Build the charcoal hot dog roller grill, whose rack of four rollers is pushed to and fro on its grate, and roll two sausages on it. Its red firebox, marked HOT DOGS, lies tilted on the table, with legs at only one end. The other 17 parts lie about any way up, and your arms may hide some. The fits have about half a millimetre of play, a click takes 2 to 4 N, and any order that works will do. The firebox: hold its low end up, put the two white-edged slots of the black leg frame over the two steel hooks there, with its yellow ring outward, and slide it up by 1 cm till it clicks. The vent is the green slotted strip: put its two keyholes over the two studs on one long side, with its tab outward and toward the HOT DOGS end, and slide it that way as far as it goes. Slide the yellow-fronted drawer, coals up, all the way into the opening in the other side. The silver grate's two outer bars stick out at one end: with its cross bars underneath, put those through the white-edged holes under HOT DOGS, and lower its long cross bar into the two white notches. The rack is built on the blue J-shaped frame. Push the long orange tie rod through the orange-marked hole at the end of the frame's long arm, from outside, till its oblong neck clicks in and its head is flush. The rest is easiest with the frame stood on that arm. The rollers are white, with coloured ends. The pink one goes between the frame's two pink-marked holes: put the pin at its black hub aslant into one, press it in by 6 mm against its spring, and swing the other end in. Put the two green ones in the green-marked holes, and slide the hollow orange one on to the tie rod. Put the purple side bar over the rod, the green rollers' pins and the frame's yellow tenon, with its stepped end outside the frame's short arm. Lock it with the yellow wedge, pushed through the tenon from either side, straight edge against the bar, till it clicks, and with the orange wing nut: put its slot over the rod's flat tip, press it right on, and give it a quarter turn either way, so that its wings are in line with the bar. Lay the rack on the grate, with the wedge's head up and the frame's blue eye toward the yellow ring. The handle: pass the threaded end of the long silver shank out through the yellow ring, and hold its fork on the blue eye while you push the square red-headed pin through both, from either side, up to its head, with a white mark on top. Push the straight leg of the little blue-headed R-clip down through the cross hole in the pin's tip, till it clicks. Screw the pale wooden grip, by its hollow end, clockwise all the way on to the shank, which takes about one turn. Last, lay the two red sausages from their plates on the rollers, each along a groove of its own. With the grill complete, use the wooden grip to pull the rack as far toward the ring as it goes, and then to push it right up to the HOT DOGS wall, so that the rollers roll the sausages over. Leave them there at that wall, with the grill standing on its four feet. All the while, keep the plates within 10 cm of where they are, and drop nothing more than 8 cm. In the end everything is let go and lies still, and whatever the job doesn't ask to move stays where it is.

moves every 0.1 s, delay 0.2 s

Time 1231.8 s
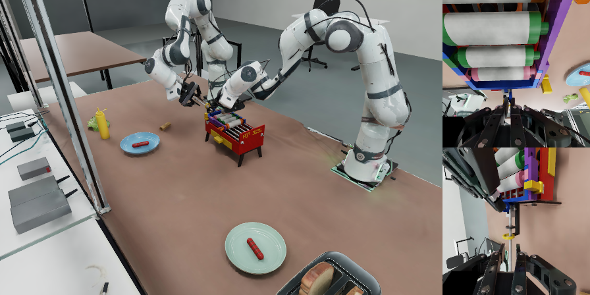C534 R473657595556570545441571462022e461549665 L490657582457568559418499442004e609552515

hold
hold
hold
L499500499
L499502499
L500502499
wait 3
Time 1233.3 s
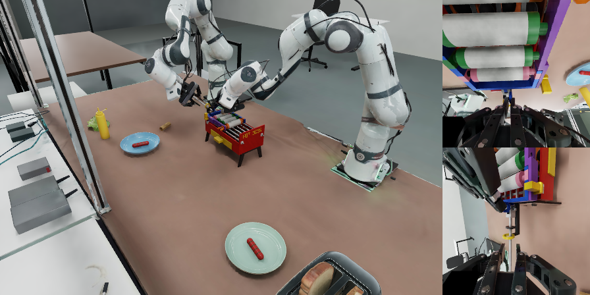C534 R473657595556570545441571462022e461549665 L490657583457568559418498443004e609552515

L500502499
L500502499
L500502499
L500502499
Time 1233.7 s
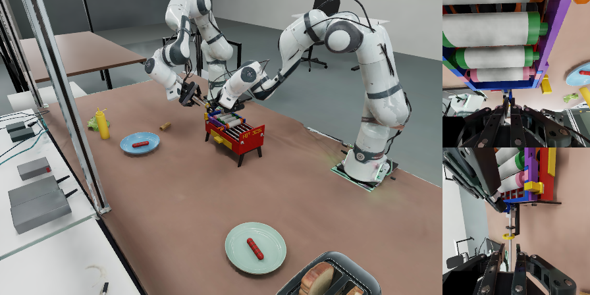C534 R473657595556570545441571462022e461549665 L490657583457568559418498443004e609552515

L500502499
L500502499
L500502499
L500502500
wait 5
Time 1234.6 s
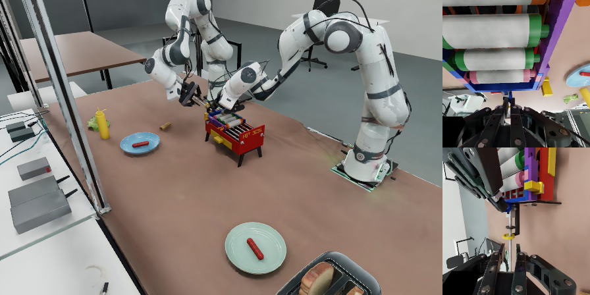C534 R473657595556570545441571462022e461549665 L490658582457568559418499443004e609552515

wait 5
L500500500
L500502500
hold
hold
hold
hold
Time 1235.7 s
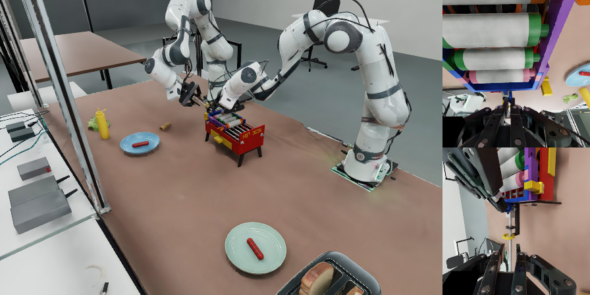C534 R473657595556570545441571462022e461549665 L490658582457568559418498442004e608552515

hold
hold
L500502500
L500503500
L500503500
L500502500
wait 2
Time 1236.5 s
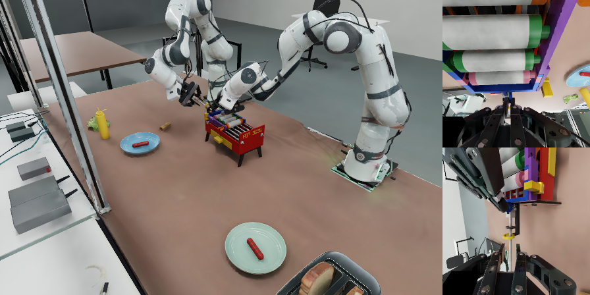C534 R473657595556570545441571462022e461549665 L490658582457568559418498442004e608553515

hold
L500502500
L500503500
L499504500
L499505500
L499505501
L499504501
